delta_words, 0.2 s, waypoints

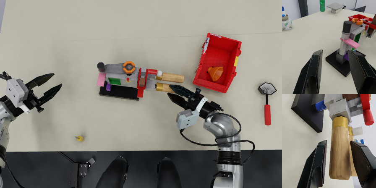R 93 723 202, -81 21 55, 6 -90 43, 32. L -234 641 207, 77 12 62, 63 0 -78, 34. Camera 823, 0 97 26, 100 0 0

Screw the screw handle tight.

R right 2 down 2 tipaway 19 tipright 2 close 1 L left 1 up 1 tipaway 0 open 1
